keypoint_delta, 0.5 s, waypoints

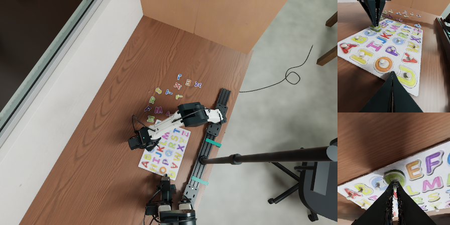R -90 1085 138, 3 100 1, 67 -2 74, 8. L -8 1097 -47, 1 47 88, 99 -13 6, 0. Camera 1115, 0 96 29, 100 0 0

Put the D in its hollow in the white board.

R499510499512500508500500496 L500506497504524486504524486
